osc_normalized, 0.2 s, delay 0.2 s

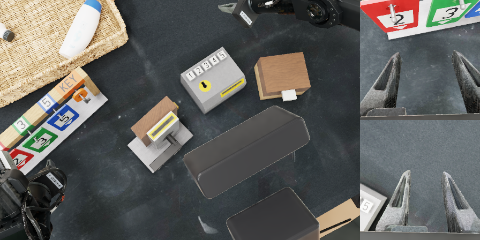R 500 -214 146, 64 33 -70, 54 -84 10, 39. L 373 305 122, 61 1 -79, 9 -99 6, 61. Camera 199 76 817, 18 -10 -98, -49 -87 0

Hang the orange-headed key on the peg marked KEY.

[0.001, 0.000, 0.004, 0.000, 0.000, 0.000, 0.16, 0.000, 0.000, 0.000, 0.000, 0.000, 0.000, -0.28]
